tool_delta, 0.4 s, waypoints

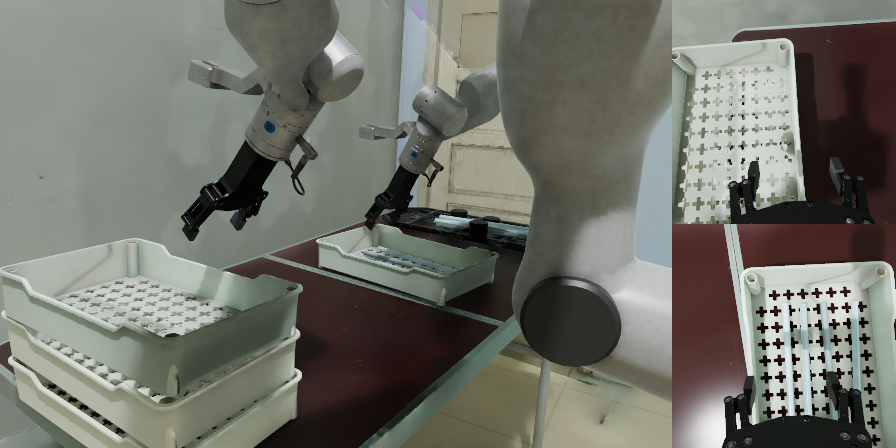R 97 283 1073, -35 87 36, 72 0 70, 70. L -150 181 664, -53 78 33, 60 6 80, 70. Camera 411, 0 26 96, 100 0 0

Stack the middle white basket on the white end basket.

done
